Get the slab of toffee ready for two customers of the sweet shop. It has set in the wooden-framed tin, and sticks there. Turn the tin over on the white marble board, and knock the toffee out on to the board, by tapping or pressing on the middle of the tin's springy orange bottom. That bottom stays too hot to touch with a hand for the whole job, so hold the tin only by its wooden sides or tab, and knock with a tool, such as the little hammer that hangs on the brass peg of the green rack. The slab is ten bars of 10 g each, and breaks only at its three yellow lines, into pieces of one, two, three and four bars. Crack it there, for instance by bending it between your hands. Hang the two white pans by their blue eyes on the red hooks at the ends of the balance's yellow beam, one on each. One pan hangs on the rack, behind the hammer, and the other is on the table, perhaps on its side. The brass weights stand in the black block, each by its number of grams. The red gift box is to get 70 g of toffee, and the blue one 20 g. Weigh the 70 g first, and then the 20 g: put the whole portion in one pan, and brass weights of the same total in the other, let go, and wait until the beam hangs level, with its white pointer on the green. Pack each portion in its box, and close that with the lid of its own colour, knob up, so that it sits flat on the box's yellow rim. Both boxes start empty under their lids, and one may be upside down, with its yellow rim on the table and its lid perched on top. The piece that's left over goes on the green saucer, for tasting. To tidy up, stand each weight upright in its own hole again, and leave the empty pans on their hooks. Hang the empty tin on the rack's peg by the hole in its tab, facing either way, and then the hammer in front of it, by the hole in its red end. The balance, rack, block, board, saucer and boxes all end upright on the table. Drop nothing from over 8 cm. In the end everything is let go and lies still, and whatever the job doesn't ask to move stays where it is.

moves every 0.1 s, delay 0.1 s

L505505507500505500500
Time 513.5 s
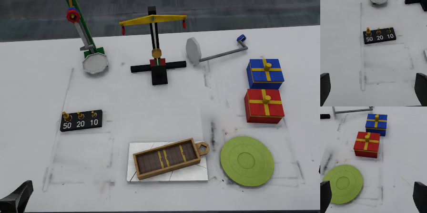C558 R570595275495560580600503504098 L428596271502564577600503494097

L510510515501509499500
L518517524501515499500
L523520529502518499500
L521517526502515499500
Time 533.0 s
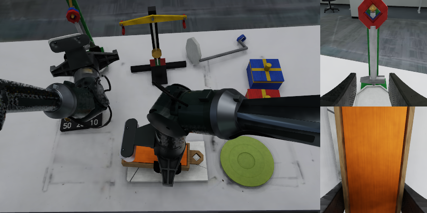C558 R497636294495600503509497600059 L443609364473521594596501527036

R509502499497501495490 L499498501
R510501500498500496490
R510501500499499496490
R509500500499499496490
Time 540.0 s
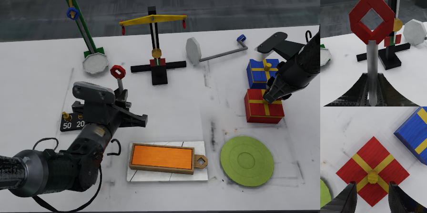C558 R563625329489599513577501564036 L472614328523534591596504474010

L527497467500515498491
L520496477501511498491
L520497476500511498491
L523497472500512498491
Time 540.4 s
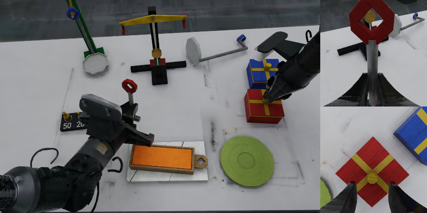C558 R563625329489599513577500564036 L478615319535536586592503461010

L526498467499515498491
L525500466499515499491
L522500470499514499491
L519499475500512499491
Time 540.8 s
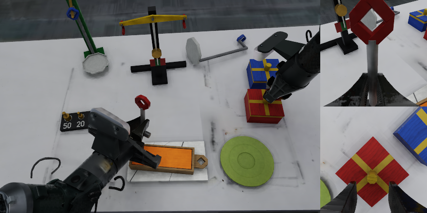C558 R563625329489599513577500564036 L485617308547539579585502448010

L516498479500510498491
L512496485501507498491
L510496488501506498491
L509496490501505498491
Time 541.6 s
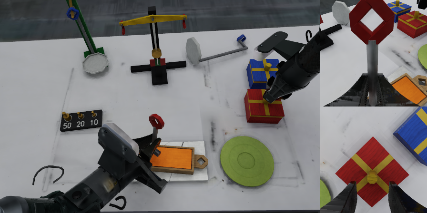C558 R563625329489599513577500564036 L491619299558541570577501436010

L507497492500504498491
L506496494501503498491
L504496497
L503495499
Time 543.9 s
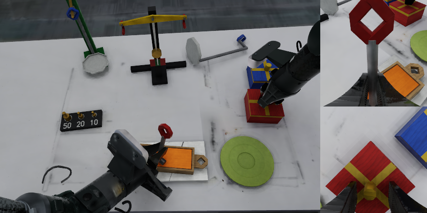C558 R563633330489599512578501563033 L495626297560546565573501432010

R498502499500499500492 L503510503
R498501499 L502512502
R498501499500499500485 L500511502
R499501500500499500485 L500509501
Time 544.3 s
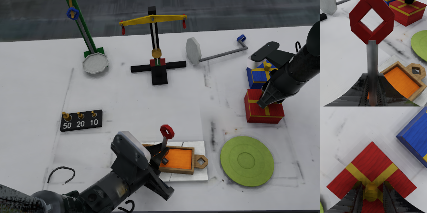C558 R562633330489599512577501563018 L496628298561544566573500432010

R500500500500500500493 L499509500498500502491
R500500500500500500494 L498509500498500502491
R500500500500500500494 L498509500497500503491
L498509500497499503491
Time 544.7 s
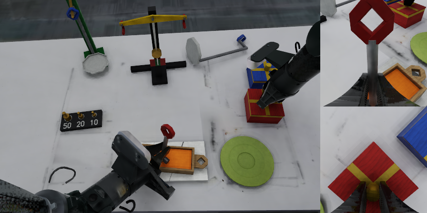C558 R562633330489599512577501564014 L496627298562543566573500431010

L498509499497499503491
L497508499498499503491
R500496500502500500490 L497493498498500503491
R500491500503500500490 L498478498498500503491
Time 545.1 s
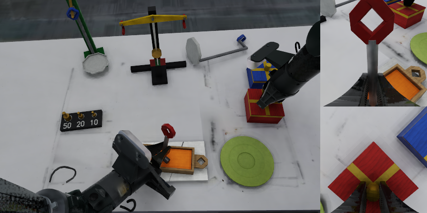C558 R562633330489599512577501564014 L496627298562543566573500431010

R500492500 L498479499
R500485501504500500490 L494477504497499501491
R500479501506500500490 L491477508494498501491
R509479501505503500490 L485477510490498503491
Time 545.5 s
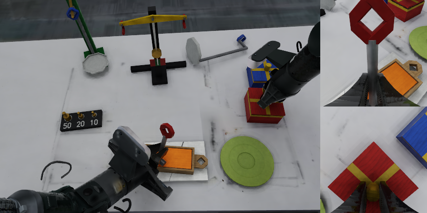C558 R562631330489598515577499564014 L494625297559552562572499431010

R518481500502506500490 L483480509488498504491
R531487499500510500490 L479487507487498506491
R541490499498512500490 L477492506486499508491
R534491500499510500490 L484493505491499506491
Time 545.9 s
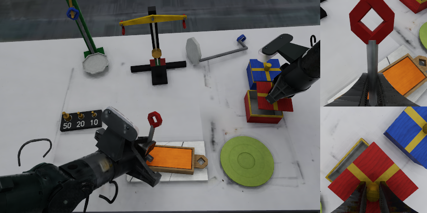C558 R568627330490598518581498559014 L487622299552566554576493435010

R534494500499509500490 L484495504492499506491
R537497500499510500490 L484497504492499506491
R539498501499510500490 L483497505491498505491
R538508501498511500490 L482498504490497506491
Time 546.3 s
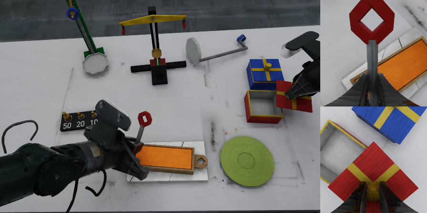C558 R579627330492598518587499549014 L480625299544579544578491438010

R536516501498512500490 L481500504490497507491
R531518501498511501490 L483500504491496506491
R527522503499511500490 L480504504489497509491
R523527502499512500490 L476509503487496511491
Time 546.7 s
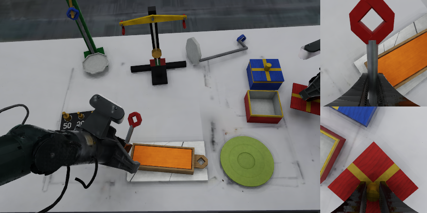C558 R590632330493599516592500539014 L473627299535588533581490442010

R515519501500509500490 L473512503484495512491
R509509501500506500490 L472513502484495513491
R505501501501503500490 L473514501483495513491
R503499501 L474513501484496513491
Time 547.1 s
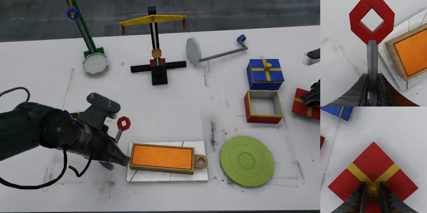C558 R594638330494599515594500533014 L463632298519597515586491449010

R503499501 L482508502490497509491
R503498500 L485506502491498508491
R503499500 L487506502492497507491
R502499500 L487506503492497507491
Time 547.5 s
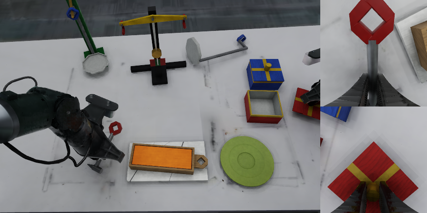C558 R594638330494599516595500532014 L457637298507600501589494454010

L490504502494498505491
L493503503495499504491
L494502503496499504491
L494502503496499504491
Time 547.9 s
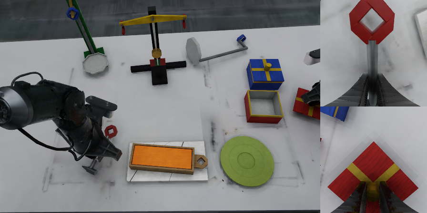C558 R594638330495599516595500531014 L453639297500600491590496457010

L494502503496499504491
L494502503495499504491
L495502503496498504491
L497500503498499502491
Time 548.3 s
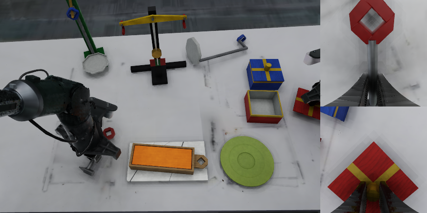C558 R594638330495599516595500531014 L451641297495599484591498459010

L499498503
L500497503
L501497503
L501497504
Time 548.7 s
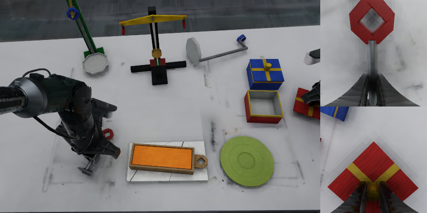C558 R594638330495599516595500531014 L450642297493598481591498460010

L501497503
L501497503
L501498502
L501498501
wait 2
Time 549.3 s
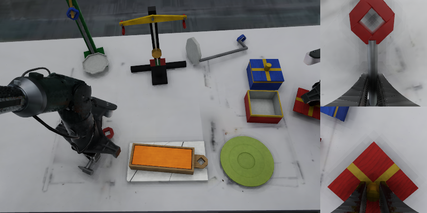C558 R594638330495599516595500531014 L450641298494598482591498460010

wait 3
R500504500 L500505500
R500508500 L500510500
R500511500 L500513500
R500514499499500500490 L500515499
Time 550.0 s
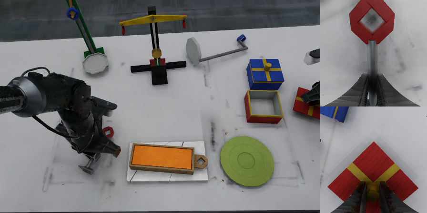C558 R595639331495598517595500531014 L450641298494598483591499460010

R500514498 L499514498
R499512498 L499511496
R499508498 L499509496
R499507498 L499507496
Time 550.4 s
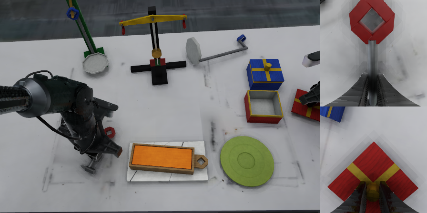C558 R595641331495598517595500530014 L450644299494599484592499460010

R499506498498499501521 L499506496498501501525
R499506498498499501521 L499506496498500501525
R499506498498499501515 L499506496498500501518
R499504498 L499505497
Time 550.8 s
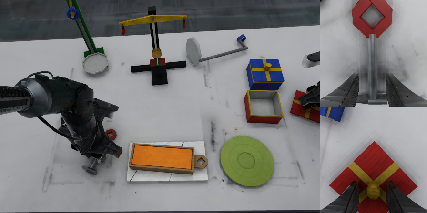C558 R595642331494599516595501530032 L450644299494598483592499460032

R500502499 L499503498
L500502499
L500501499
hold
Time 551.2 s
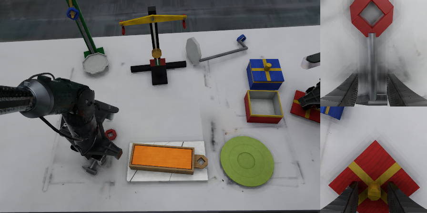C558 R594643330494599515595501530033 L450645298493598482591499460033

hold
R500489498
R501478497
R495471504500504500500 L499487500
R489468513501508499500 L499474500
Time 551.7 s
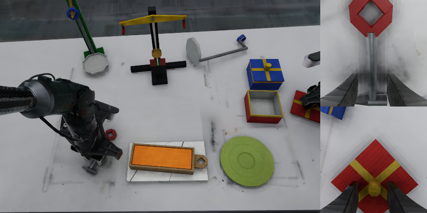C558 R594640330493599515595502530033 L450645298493598482591499459033

R481472521501511499500 L499469509506497500519
R475476525500511499500 L499468519511494499519
R475480524500509499500 L499473524513493499510
R474484524500509500500 L499474528514492499500
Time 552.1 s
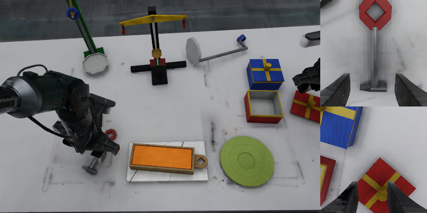C558 R589631338495598517598501520033 L450638300494599487592501461051

R473488524499510500500 L499473531516491499500
R473489524499510500500 L499473532516491499500
R473490525499511499500 L499471537518490499500
R472490525500511499500 L499469541520489499500
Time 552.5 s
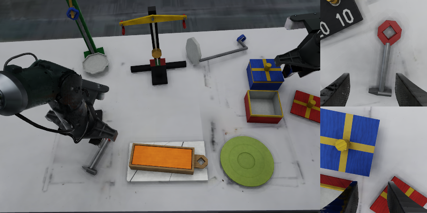C558 R579627346496598517600502509033 L449632307493600500595506469051

R477493520500509499500 L499472537518491498500
R482496516500509499500 L498470537518491498500
R485498515500509499500 L498468540518491498500
R488499512500508498500 L498470537517491498500
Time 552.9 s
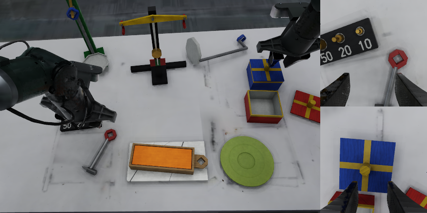C558 R572625353498598517600502499033 L448625317492598516597511479051

R492499507500505498500 L498468539518491498500
R497499502 L497467540519491497500
L497468538518491497500
L497466539518491497500
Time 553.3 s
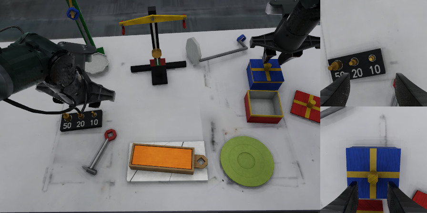C558 R569625356499599517600502493033 L447619328491595531598513489051

L496465541519491497500
L496467539518492497500
L495467540518491497500
L495468540518491498500
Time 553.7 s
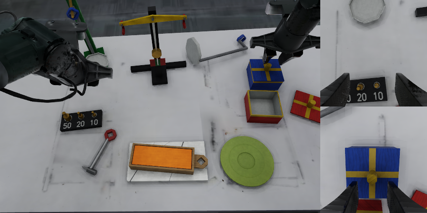C558 R570625356500599517600501493033 L446610339489588547599513500051

L495470538517491498500
L494469539517492497500
L494468541518492497500
L494470538517492497500
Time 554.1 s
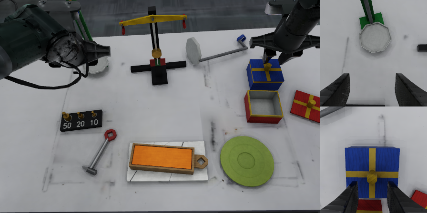C558 R569625356501599517600500493033 L445603350485579559599511510051

L494471536517492496500
L493473533515493496500
L493475530514494497500
L494477526512494497500
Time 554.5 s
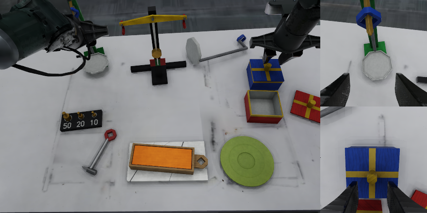C558 R569625356501599517600500493033 L443597360482570569598507519051

L496481519509496498500
L496483516508496498500
L496485515508497498500
L496486514508497498500
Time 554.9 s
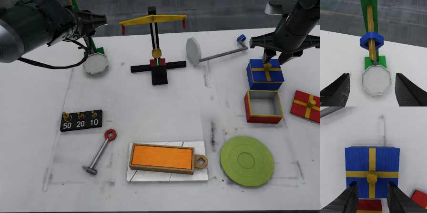C558 R569625356501599517600500493033 L442594365479564574597505523051

L496485514507497498500
L496485513507497498500
L496485513507497498500
L496486512507497498500
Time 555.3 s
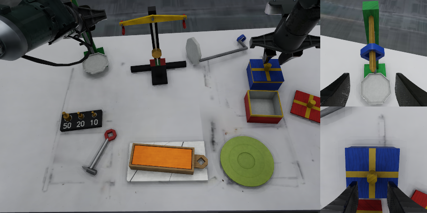C558 R569625356501599517600500493033 L442593368478561576597503526051

L497487510505498498500
L497488507504499498500
L498489506503499498500
L498490505503499498500
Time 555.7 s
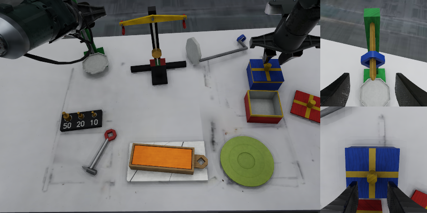C558 R569625356501599517600500493033 L441592370477559577596502527051

L498490504503499498500
L498490504503499498500
L498492503
L499494502
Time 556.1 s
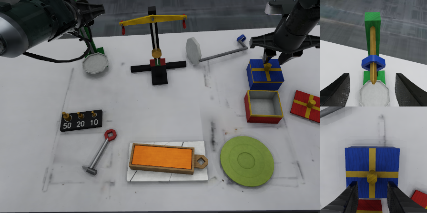C558 R569625356501599517600500493033 L441591371477558578596501527051

L500496501
L500497500
L500498500
hold
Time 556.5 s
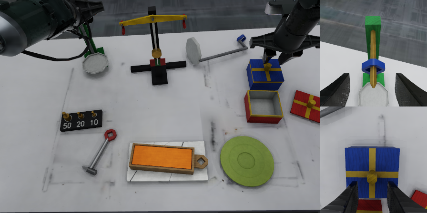C558 R569625356501599517600500493033 L441590371478557579596500528051

hold
R500512503 L497506510
R499525505 L495513520
R499528506 L494516522
R499527504499499500500 L495516518
R500517502 L498511510
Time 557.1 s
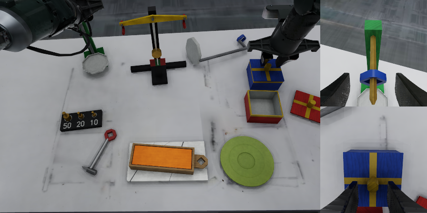C558 R569630357501599517600500493033 L439593376478557579596498528051

R500510501 L499506505
R500507501500500500489 L500503502500501502487
R500506500500500500489 L500503501500501502487
R500506500500500500493 L500503501500501501492
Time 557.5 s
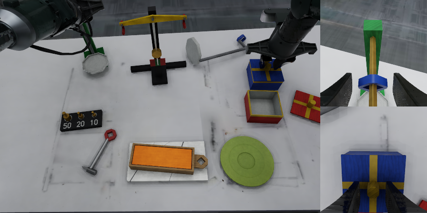C558 R569632357501599517600500493026 L439594378478557579596498528043

R500506500 L500504500
R500505500 L500505500
R500504500 L499505500
R500502500 L499505499
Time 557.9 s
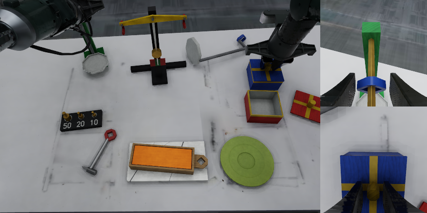C558 R569633357501599517600500493022 L439594379478556580596499527039

L499503499
R500500500500500500485 L500502499499499501482
R500500500500500500485 L500502499499500501482
R501500500500500500493 L500501499499500500490
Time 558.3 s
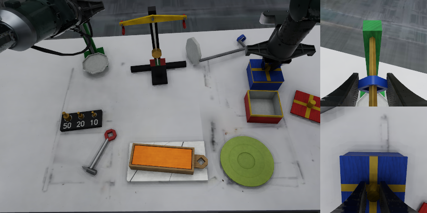C558 R569633357501599517600500493014 L439594379478556580596499527031

R500500500500500500494 L500501499499500500490
R500500500500500500494 L500501499500500500490
hold
hold
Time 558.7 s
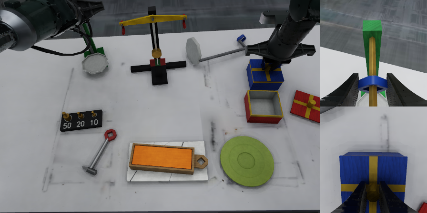C558 R569633357501599517600500493014 L439594379478556580596499527031

R500495500 L500499499
R500491500502500500490 L500497499
R500484500503500500490 L500496499
R500477500505500500490 L500494499
R509476501504502501490 L503494492
R518479502502504501490 L505495486
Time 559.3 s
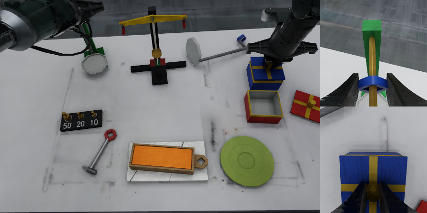C558 R569630357501598519600501493014 L439594378478557579596500527031

R530485503500507500490 L506496480
R540487504499509501490 L507496479
R532490504499507501490 L506496484
R533496503499506501490 L505496486
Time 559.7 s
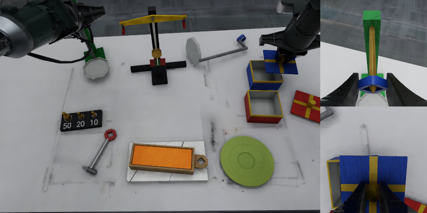C558 R578626359502598520599500486014 L440594373478557579596499527031

R535501504499507501490 L505496485
R535502504499507501490 L506496485
R537509505498508501490 L510496485500501500490
R535515506498508501490 L513495485500502500490
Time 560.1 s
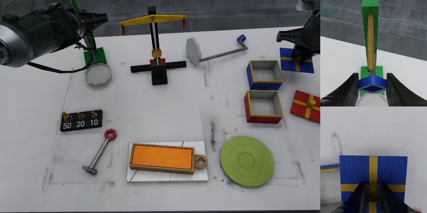C558 R590627360504598519598500479014 L442596368479558579596499526031

R529517505498507501490 L513494487501503500490
R523519505499507501490 L520495482501504500490
R520520507500507501490 L527495477501505500490
R515515508501507501490 L525493479501505500490
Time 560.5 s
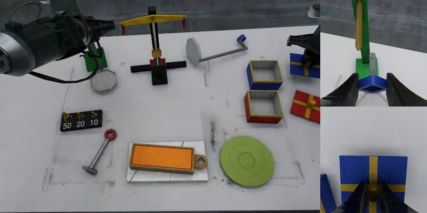C558 R599635361505599515596499472014 L448597363482560578597500522031

R510507506502505501490 L526492480501505500490
R505499505502503500490 L529492479501505500490
R503495505 L529493478500505500490
R502495504 L530494481500505499490
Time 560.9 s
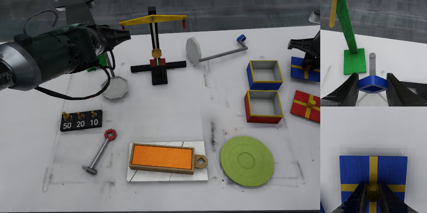C558 R601639362505599514595500468014 L458597356488560579599500515031

R502495504 L526495485500504499490
R502495503 L521496488500503499490
R502496503 L517496491500502499490
R502497502 L512495493
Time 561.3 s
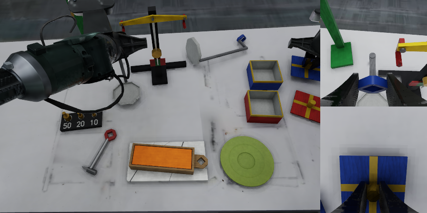C558 R601638362505599515595500467014 L467597352493561579600500509031

R502498501 L510494498501501499490
L509493501
L509492503
L510492504501501499490
